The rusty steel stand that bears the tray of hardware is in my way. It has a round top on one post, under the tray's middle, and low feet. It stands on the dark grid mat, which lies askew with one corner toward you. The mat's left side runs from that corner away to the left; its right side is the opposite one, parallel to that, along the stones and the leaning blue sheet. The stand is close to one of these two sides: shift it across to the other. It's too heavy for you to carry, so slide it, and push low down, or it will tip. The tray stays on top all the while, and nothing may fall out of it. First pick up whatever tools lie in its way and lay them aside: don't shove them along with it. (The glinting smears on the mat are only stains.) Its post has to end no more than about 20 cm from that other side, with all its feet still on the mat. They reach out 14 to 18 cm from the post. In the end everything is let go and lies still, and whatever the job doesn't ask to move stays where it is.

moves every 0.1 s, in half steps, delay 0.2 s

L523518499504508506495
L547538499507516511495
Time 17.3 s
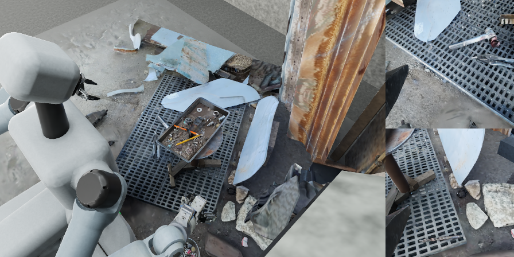C554 R512774368544557569584502446102e402727267 L381774511576559527532503405102e287728409

L562546498508520513500
L560548497508518513494
L560546497508518513495
L560548497506520513500
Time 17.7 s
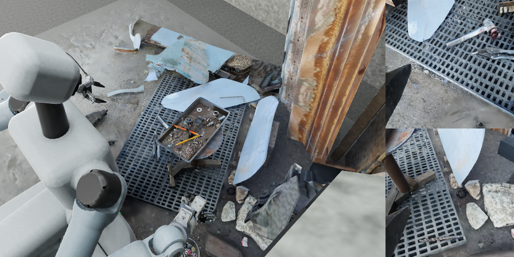C554 R512774368544557569584502446102e402727267 L391782511573564523520512403096e287728418

L560548497508520513494
L560548497508518515495
L561548495506518515500
L559546499508520513494
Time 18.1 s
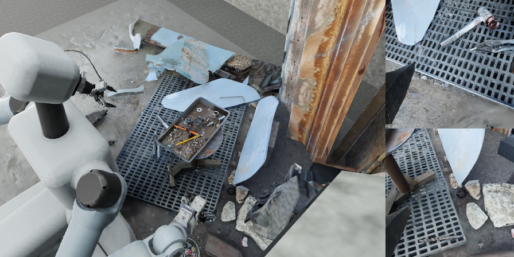C554 R512774368544557569584502446102e402727267 L403792511569570517506519402089e289728433

L558548498508520513495
L558548498508520513500
L558548498508518515494
L558550498508518515495
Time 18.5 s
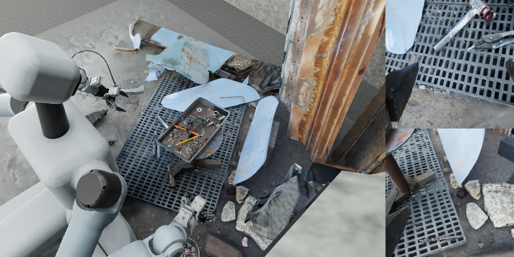C554 R512774368544557569584502446102e402727267 L414801511564576512490525404084e295728448

L559548499508520513500
L559548501508518513494
L559546501508518515495
L559546499508518513500
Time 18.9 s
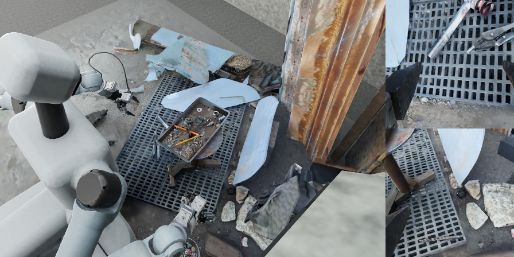C554 R512774368544557569584502446102e402727267 L424810511558581510476528407079e303730460

L561546500508518513494
L560548497508520513495
L561544500508520513500
L559544501508518515494
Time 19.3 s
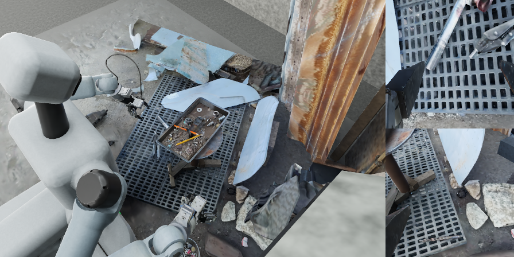C554 R512774368544557569584502446102e402727267 L436819511550586508461531413072e317737468

L561544501508518513495
L561546501508518513500
L557548500508518515494
L559546501508518513494
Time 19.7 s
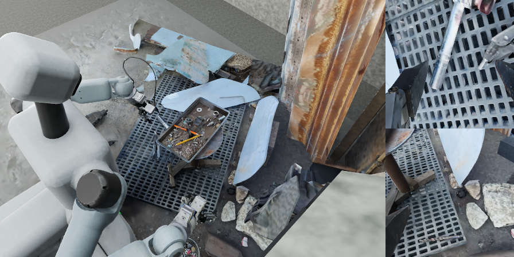C554 R512774368544557569584502446102e402727267 L448828511543590507447532421067e333743473

L552542503508516513500
L532528500505510510500
L527522503504508508495
L524524504504508508495
